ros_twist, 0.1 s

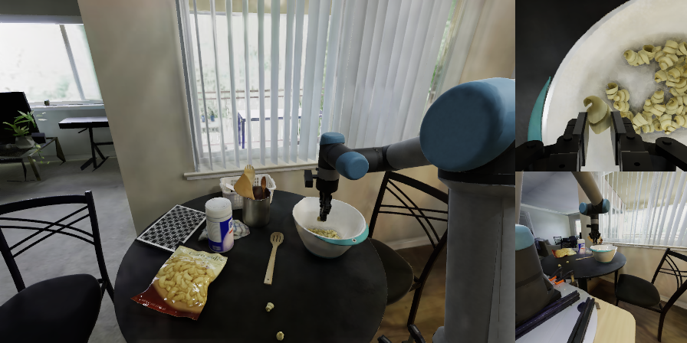R 576 84 220, -1 0 -100, 92 -39 -1, 17. Camera -97 527 744, 88 -25 -41, -27 -96 0

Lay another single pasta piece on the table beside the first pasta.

twist: {linear: {x: -0.245, y: 0.154, z: -0.037}, angular: {x: 0.03, y: 0.01, z: 0.39}}
gripper: {position: 0.018}
